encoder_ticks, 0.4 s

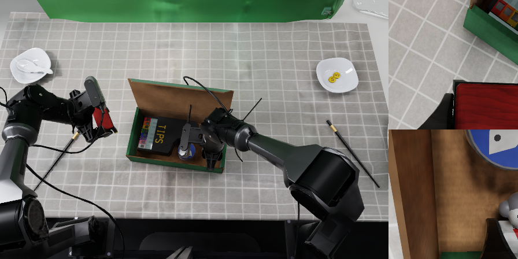R joints 48 109 -70 0 54 -34, 234 -32 26, 0 1 -100, 99 -13 0, 29. L joints 11 83 -57 -28 63 88, 289 268 124, 19 -37 -91, -90 -44 -1, 76. Camera 2 2 856, 34 2 -94, 2 -100 -2
2591,3286,1251,2046,2662,1657,29,2172,2996,1403,1733,2768,3052,76

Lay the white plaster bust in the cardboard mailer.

2588,3289,1267,2047,2650,1654,19,2172,2996,1403,1733,2768,3052,64
